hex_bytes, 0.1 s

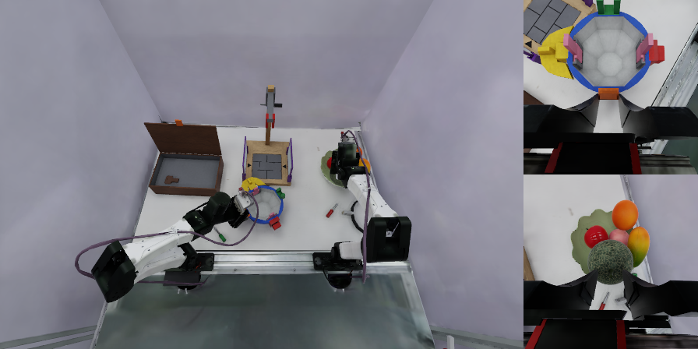R 379 811 501, 37 64 67, 93 -25 -27, 54. L -60 875 310, 70 59 41, 51 0 -86, 40. Camera 973, 1 87 50, 100 -2 0

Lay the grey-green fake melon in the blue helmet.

800800800800800800D74800800800800800800FFF
